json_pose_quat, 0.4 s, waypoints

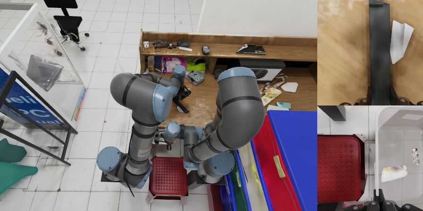R 176 -34 -53, 10 1 -100, 100 0 10, 3. L 476 -88 16, -1 -4 -100, -64 76 -2, 27. Camera -191 44 1034, 52 -1 -86, 2 -100 2
{"right": {"position": [0.176, -0.034, -0.053], "rotation": [0.032, 0.708, 0.705, 0.036], "gripper": 0.003}, "left": {"position": [0.476, -0.088, 0.016], "rotation": [0.009, 0.343, -0.939, 0.016], "gripper": 0.027}}

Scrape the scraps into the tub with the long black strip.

{"right": {"gripper": 0.000}, "left": {"position": [0.453, -0.058, 0.018], "rotation": [0.006, 0.343, -0.939, 0.017], "gripper": 0.000}}
